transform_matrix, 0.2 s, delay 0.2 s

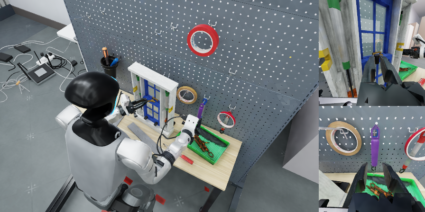R 392 -205 176, 99 3 -15, 3 -100 -1, 33. L 336 55 215, 79 -58 21, -59 -80 0, 13. Camera -223 -360 1014, 55 32 -77, 51 -86 0
right matrix: 0.146 0.026 0.989 0.392 -0.007 -1.000 0.027 -0.205 0.989 -0.011 -0.146 0.176; gripper: 0.033
left matrix: -0.174 -0.594 0.785 0.336 0.126 -0.804 -0.581 0.055 0.977 -0.002 0.215 0.215; gripper: 0.013

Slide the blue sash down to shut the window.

right matrix: 0.146 0.027 0.989 0.392 -0.007 -1.000 0.028 -0.205 0.989 -0.011 -0.146 0.176; gripper: 0.034
left matrix: -0.154 -0.594 0.790 0.337 0.119 -0.805 -0.582 0.055 0.981 0.005 0.195 0.210; gripper: 0.000
